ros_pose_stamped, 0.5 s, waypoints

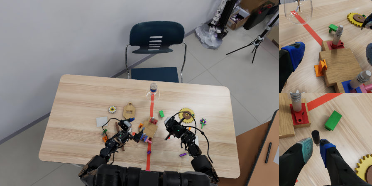R 356 -91 90, 58 50 -64, 77 -60 23, 8. L 322 74 128, 73 -66 -20, -64 -75 17, 80. Camera -28 50 1249, 44 3 -90, 9 -100 1
right_pose: {position: {x: 0.3555, y: -0.0906, z: 0.0897}, orientation: {x: -0.792, y: -0.441, z: -0.412, w: 0.087}}
right_gripper: {position: 0.0083}
left_pose: {position: {x: 0.3217, y: 0.0744, z: 0.1275}, orientation: {x: 0.745, y: -0.213, z: 0.567, w: 0.280}}
left_gripper: {position: 0.0799}

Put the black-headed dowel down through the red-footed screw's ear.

right_pose: {position: {x: 0.3629, y: -0.0388, z: 0.0710}, orientation: {x: -0.821, y: -0.275, z: -0.476, w: 0.156}}
right_gripper: {position: 0.0000}
left_pose: {position: {x: 0.3217, y: 0.0741, z: 0.1276}, orientation: {x: 0.745, y: -0.213, z: 0.567, w: 0.280}}
left_gripper: {position: 0.0804}
